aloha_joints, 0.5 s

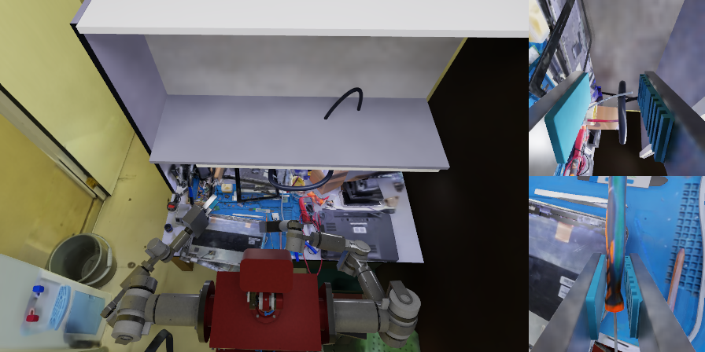R joints 149 -97 15 88 40 -85 -103, 386 -3 89, 32 32 -89, 18 -95 -27, 13. L joints -75 -58 114 -118 -144 -3 30, 474 243 160, 86 -51 -5, 7 1 100, 33. Camera -91 -9 1328, 51 3 -86, 3 -100 -1
[-1.313, -1.004, 1.995, -2.054, -2.521, -0.059, 0.528, 0.45, 2.607, -1.689, 0.256, 1.537, 0.700, -1.475, -1.791, 0.18]

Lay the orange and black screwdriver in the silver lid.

[-1.313, -1.004, 1.995, -2.054, -2.521, -0.059, 0.528, 0.46, 2.486, -1.859, 0.097, 1.414, 0.468, -1.462, -1.440, 0.00]
